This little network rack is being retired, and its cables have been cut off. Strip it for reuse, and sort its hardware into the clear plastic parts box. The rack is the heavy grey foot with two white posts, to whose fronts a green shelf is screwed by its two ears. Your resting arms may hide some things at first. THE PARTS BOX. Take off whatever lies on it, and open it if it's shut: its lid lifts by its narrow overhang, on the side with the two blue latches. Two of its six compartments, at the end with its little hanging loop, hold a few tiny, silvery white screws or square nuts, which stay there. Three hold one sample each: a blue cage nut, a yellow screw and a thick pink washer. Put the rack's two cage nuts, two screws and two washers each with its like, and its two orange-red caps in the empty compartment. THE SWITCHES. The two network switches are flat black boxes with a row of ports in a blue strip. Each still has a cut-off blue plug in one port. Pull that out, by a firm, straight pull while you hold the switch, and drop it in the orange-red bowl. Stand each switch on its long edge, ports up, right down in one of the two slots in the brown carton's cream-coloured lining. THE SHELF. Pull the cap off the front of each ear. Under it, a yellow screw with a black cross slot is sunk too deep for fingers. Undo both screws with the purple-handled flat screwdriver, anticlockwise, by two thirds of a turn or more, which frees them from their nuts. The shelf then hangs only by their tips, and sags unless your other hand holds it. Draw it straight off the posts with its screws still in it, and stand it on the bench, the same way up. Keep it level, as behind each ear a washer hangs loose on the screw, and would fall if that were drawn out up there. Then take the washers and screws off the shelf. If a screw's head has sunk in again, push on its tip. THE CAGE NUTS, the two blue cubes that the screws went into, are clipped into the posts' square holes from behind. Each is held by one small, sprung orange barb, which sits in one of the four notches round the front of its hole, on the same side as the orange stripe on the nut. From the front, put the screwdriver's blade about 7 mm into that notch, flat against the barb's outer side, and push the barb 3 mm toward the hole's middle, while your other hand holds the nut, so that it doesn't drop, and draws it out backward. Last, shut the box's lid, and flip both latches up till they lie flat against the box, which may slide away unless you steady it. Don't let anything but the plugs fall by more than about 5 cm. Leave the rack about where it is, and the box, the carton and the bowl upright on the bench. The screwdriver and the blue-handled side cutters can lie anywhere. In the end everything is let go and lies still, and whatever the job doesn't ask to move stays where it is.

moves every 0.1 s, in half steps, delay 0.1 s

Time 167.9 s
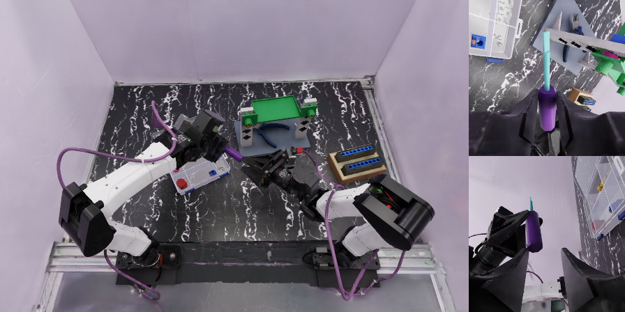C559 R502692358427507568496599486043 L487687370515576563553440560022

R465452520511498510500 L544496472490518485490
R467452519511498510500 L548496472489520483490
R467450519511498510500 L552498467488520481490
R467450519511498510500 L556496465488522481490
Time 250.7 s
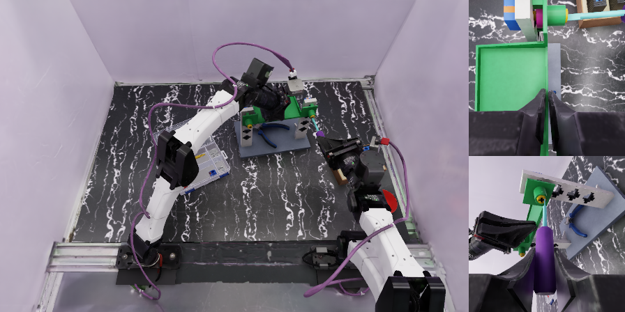C559 R563684374480517597534593491022 L538688398578560515516503401003

R500496500
R500496500
R500496500
R501496502
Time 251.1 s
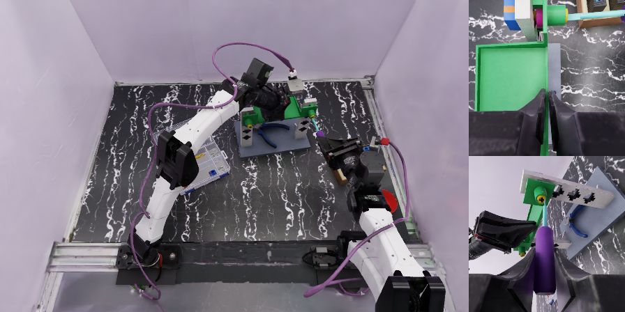C559 R563684374480516597534594491022 L538688398578560515516503401003

R500496500
R500494500
R500494500
R500492500503500501490
R499492498
R499490498
R499490498
R502492499
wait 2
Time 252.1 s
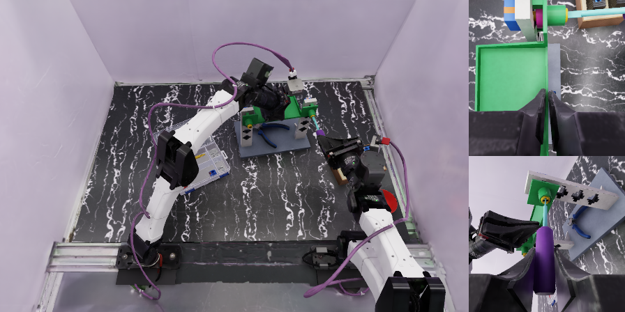C559 R562683374480514597534594493022 L538687398579560514516503401003

hold
hold
hold
hold
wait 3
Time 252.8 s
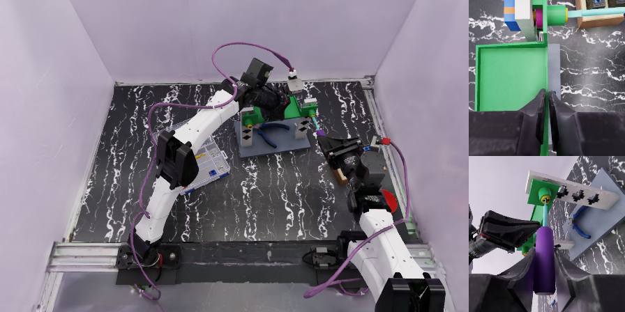C559 R562683373480514597534594493022 L538687398579560514516503401003

R498504501
R498504501
R498506501
R499506503
R499508503
R499510503
R500510504
R500510504496500500490
R499510506
R499508506
R499508506
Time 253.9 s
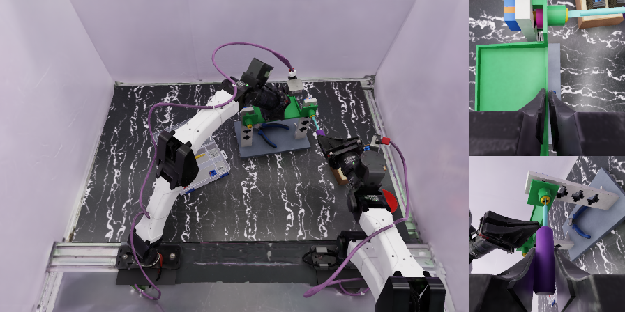C559 R562683374480514597534594493022 L538687398579560514516503401003

R499508506
R499508503
R499508503
R498508501
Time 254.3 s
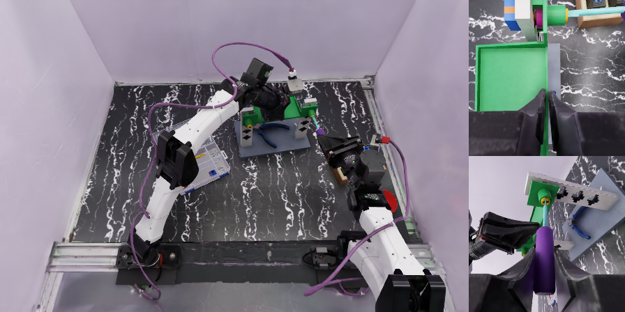C559 R562683374480515597534594492022 L538687398578560514516503401003

R498508501
R498508501
R498508501
R500508500
R500508500
R499508498
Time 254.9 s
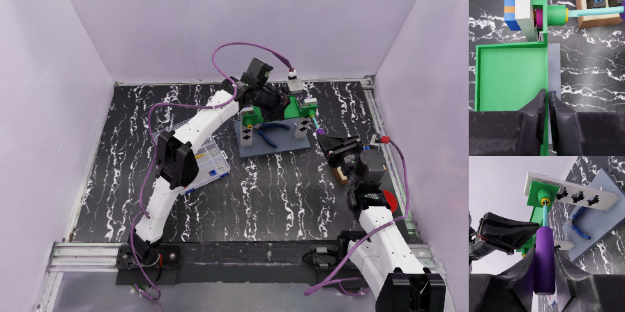C559 R562683375480515597534594493022 L538687398578560515516503401003

R499508498
R499508498
R501508497
R501506497
R500506500
R501506502
R500506500502496473490
R500506500506492446490
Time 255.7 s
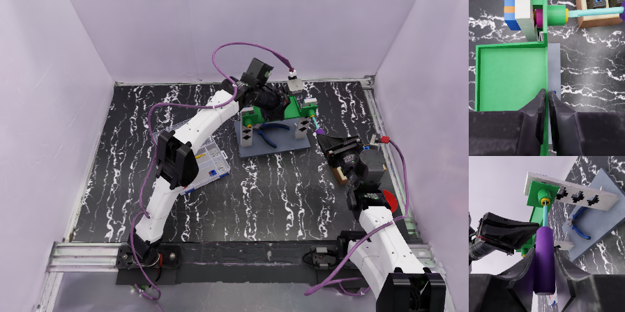C559 R562683375480515597534594492022 L538688398578560515516503401003

R500504500512490421490
R503502501515490408490
R504502500515488400490
R504502500516486398490
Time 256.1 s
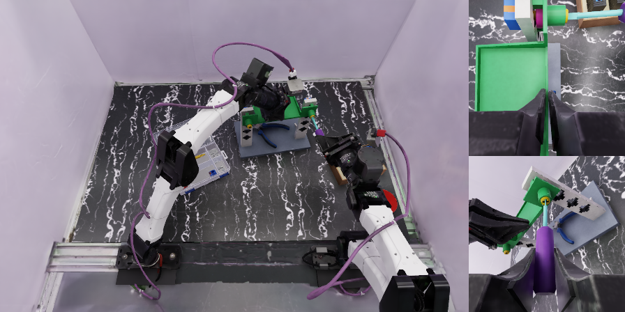C559 R562684375481516597561580499022 L538688398578560515516503401003

R504502500516486395490
R504502500516486395490
R504500500518486394490
R504500500516484395490
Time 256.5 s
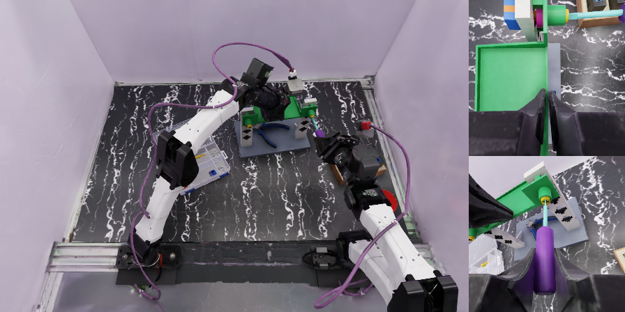C559 R562684375483518597589544508022 L538688398578560515516503401003

R504500500516484395490
R504498500516484395490
R503498501516484395490
R503498501516484395490
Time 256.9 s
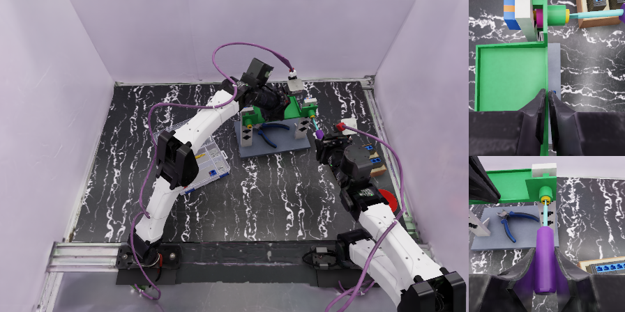C559 R562684374485518597599498516022 L538688398578560515516503401003

R503498501516482395490
R502498499517482397490
R500498500517482397490
R500500500517482397490
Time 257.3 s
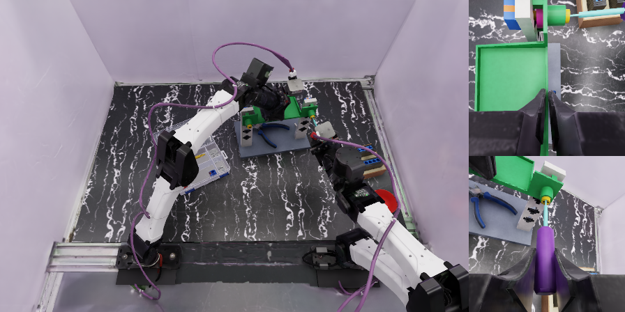C559 R563684374486518597586452521022 L538688398578561515516503401003

R500502500517482397490
R500502500517482397490
R499502498517484397490
R497502499517484397490
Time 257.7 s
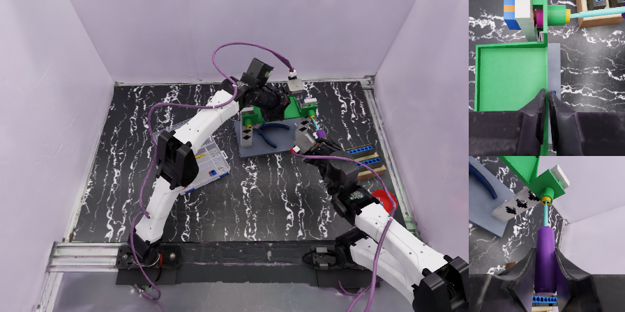C559 R563683374487517598553418521022 L538688398578561515516503401003

R497502499517484397490
R497502499517484397490
R497504499516482395490
R497504499518484394490
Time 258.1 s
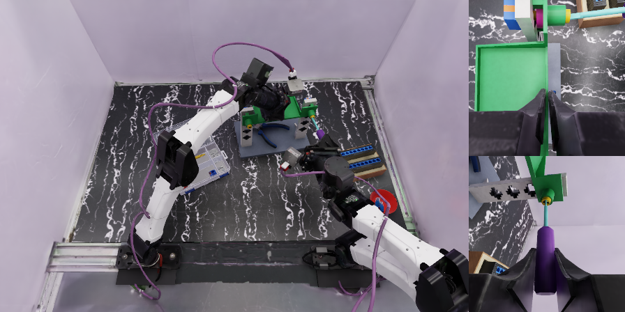C559 R563683374487515598510402516022 L538688398578561515516503401003

R497504499512486421490
R497504499507490448490
R497504499503494472490
R497506499501496483490
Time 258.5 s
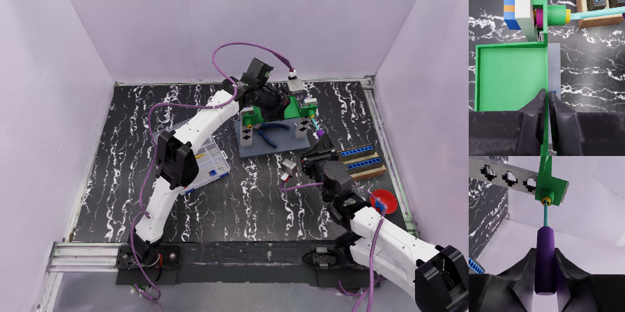C559 R563683374487514598475404510022 L538688398578561515516503401003

R497506499501496490490
R497506499500496493490
R497506499
R497506499
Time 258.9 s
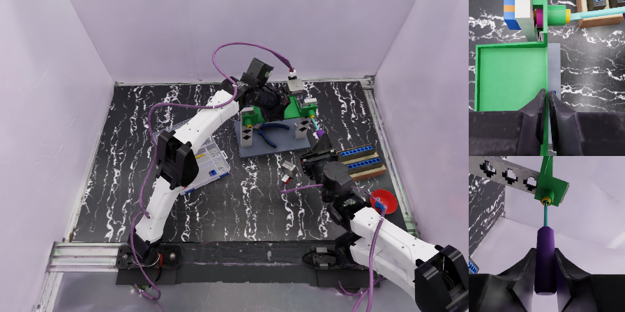C559 R563683374487514598470405509022 L538688398578561515516503401003

R497506499
R496506500
R496506500
R494506499
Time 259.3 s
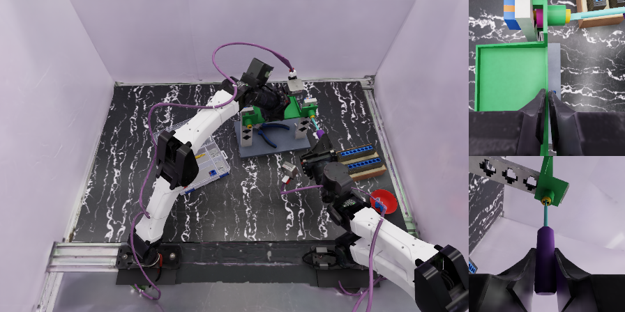C559 R563683374487513598469405509022 L538688398578561515516503401003

R494504499
R496504490498496504490
R498506482495498508490
R501506476495500510490
R502508470492502514490
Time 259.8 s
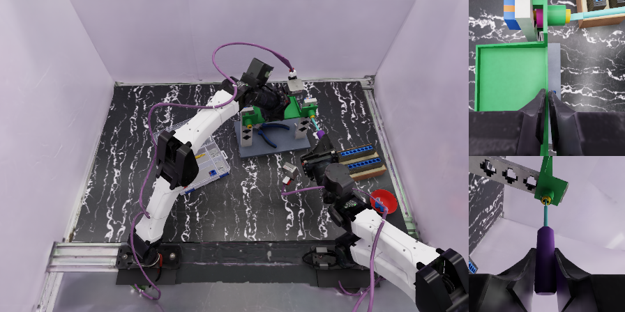C559 R563683373485513598470405508022 L538688398578561515516503401003

R509514466492506510490
R520526464489510505490
R523530473479518546490
R526532486471526589490
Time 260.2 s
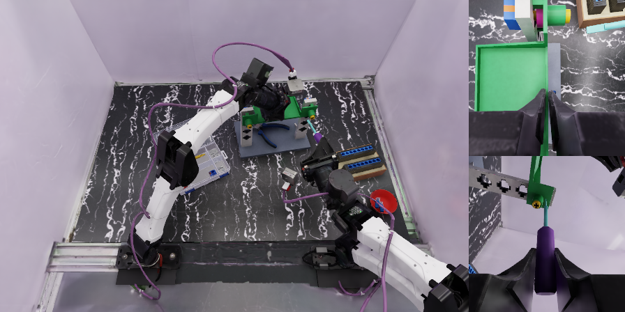C559 R560680368478509597477403504022 L538688398578561515516503401003

R527528495464532627490
R526518500463536647490
R526506500466538659490
R523506499465538666490
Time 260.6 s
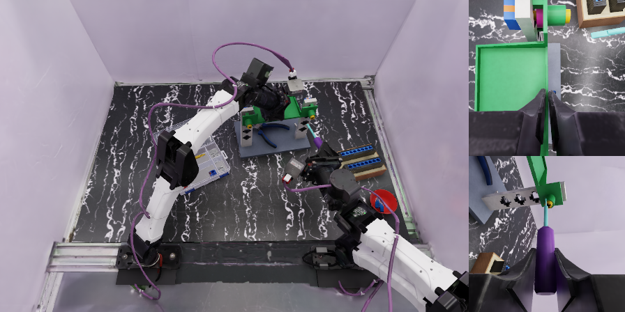C559 R560683367478512597529406518022 L538688398578561515516503401003

R522508498465536669490
R514508496465534669490
R510504496468532670490
R505502497468530670490
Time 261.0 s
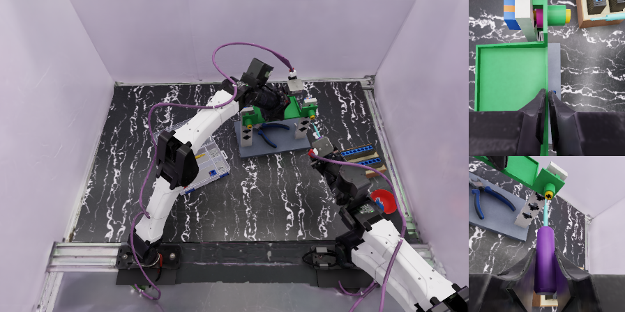C559 R563683367483512598587455521022 L538688398578561515516503401003

R502500496469530671490 L499500498
R501496497469528671490 L501500497
R498494497470528673490 L500500496
R498498497470526673490 L500500496
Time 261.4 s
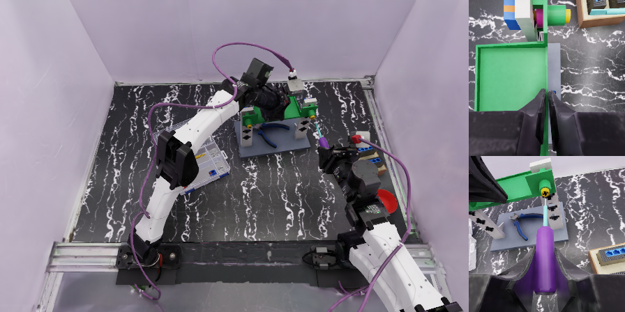C559 R564683367485512598594531511022 L538688398578560515516503401003

R518500498473520640490 L498500494
R539498501477514607490 L500500493
R559484508486510580490 L499500491
R561480506490504566490 L499498491
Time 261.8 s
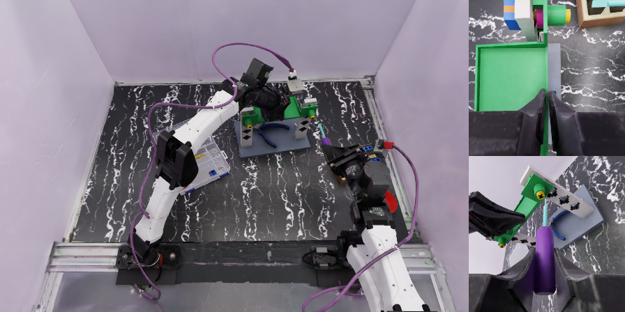C559 R567683367486514598557582497022 L538688398578560515516503401003

R554482506494498558490 L500498488
R545480504496496550490 L500498488
R535476504499494543490 L500498488
R521476503500496531490 L500498488
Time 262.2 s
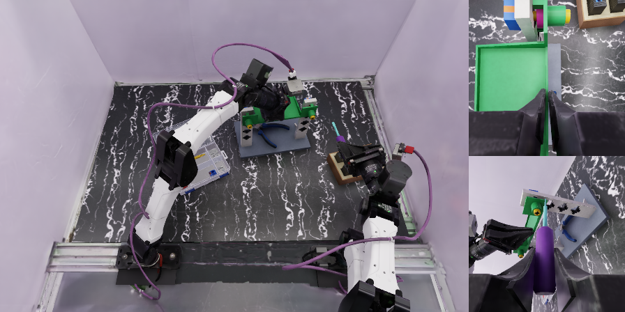C559 R577683368484514598533594492022 L538688398579560515516504401003

R519476504502498525490 L500498488
R522476505501502521490 L500498488
R530478507502506518490 L500498488
R534482509499508517490 L500498488
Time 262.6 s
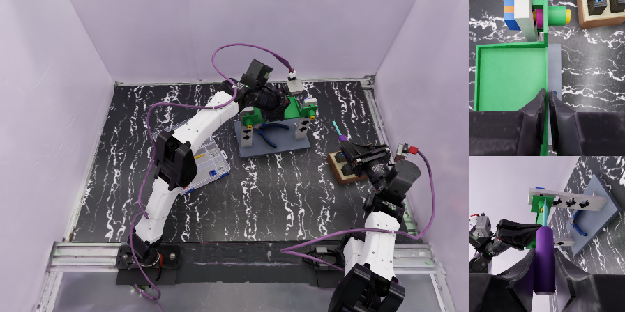C559 R578681367477512597522597493022 L538688398579560516516504401003

R534482509498508515490 L500498488
R535480511498510515490 L500498488
R537478510500510514490 L500498488
R531478511502510511490 L500498488
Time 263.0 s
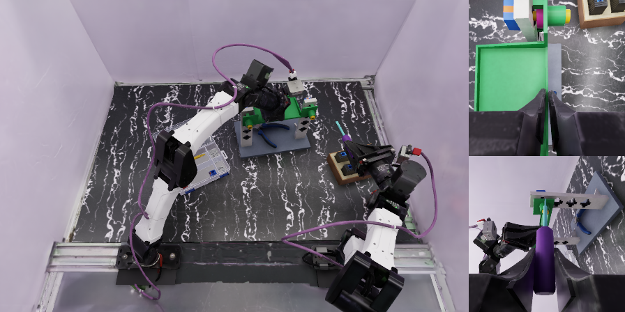C559 R581681367475512596515599492022 L538688398578560516517504402003

R525480510502510506490 L498498489
R521480510500510504490 L499498491
R521484510499512503490 L499498491
R523484509499512503490 L498498494
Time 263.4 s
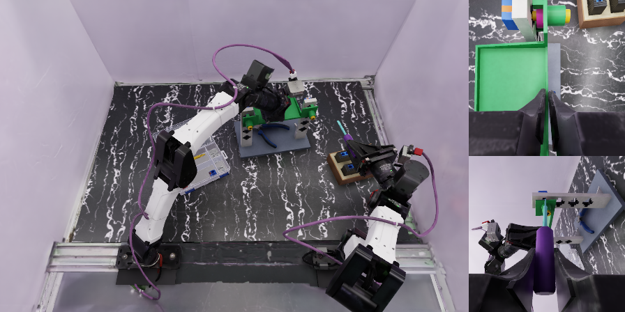C559 R582681367474511596511599492022 L538688397578560516517504402003

R524486511499514503490 L498498494
R523490509498514501490 L498498494
R517498508497512502490 L498498494
R513504506497508502490 L498498497
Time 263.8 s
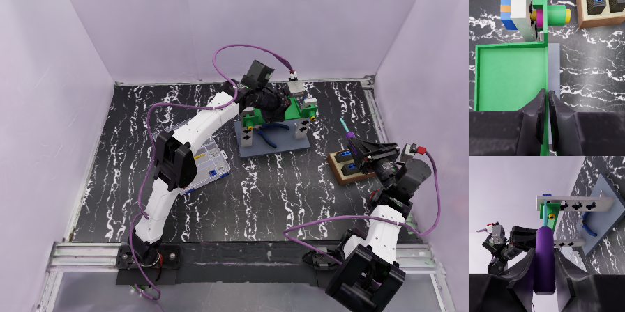C559 R583678368477510597511599493022 L538688397578560516517504402003

R507506503497504502490
R503506501
hold
hold
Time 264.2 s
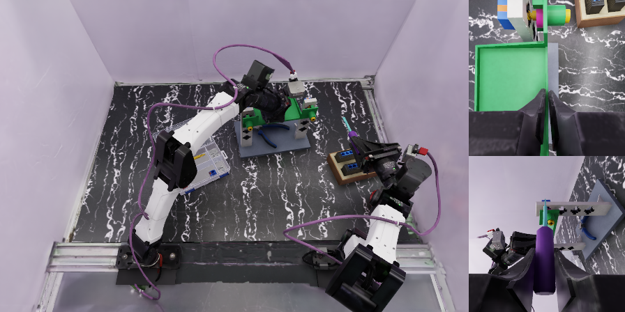C559 R585679369480511597510599491022 L538688396578561515517503401003

hold
L500498504
L500498504
L499494503
L500494500
L501492497
L501490494
L500490493
L501490490
L501490487
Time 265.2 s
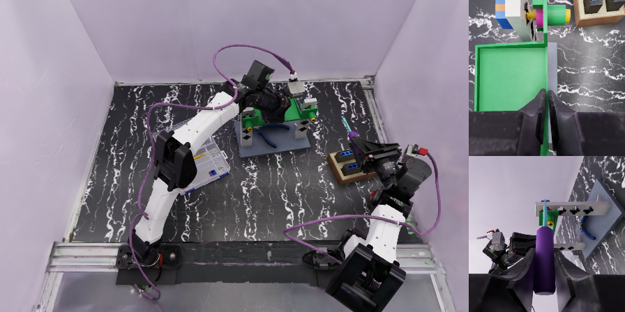C559 R585679369480511597510599491022 L538688396578561514516502401003

L505488490
L505486492
L506486494
L504484500505498497498
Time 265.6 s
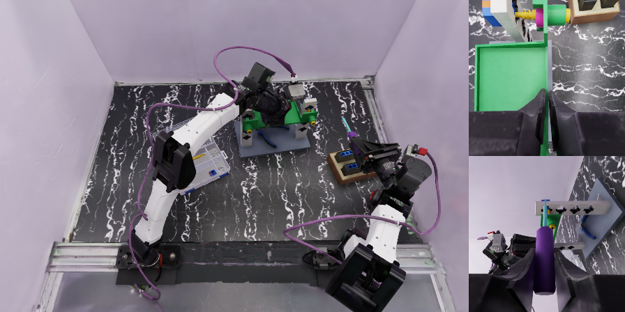C559 R585679369479511597510599491022 L538689393577563512515500401003

L506470510510496494498
L510456520514496489498
L513452525516496488498
L513452525516496488498
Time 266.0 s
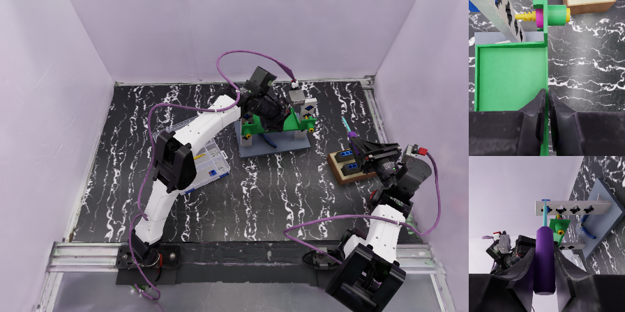C559 R585679369479511597510599491022 L537693390575566509515496401003

L512452526518496487498
L513452525516496488498
L513454525516496488498
L511456521516498488498
L510458520514498489498
L507464515512500493498
